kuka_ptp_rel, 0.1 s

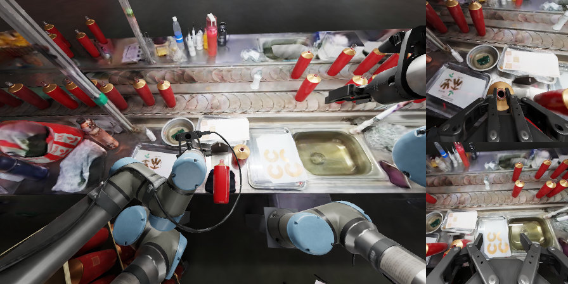R joints -74 -54 -110 -79 84 14, 368 -370 429, 49 0 -87, 0 -100 0, 87. L joints -119 -59 -142 -45 111 -37, 280 105 203, 52 12 -84, 22 -98 0, 23. Camera 48 2 766, 45 4 -89, 4 -100 -3

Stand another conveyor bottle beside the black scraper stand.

R: GRIP(87.5)
L: PTP_REL {A1 0.00, A2 0.00, A3 0.17, A4 -0.47, A5 -0.06, A6 0.02}
L: GRIP(0.1)
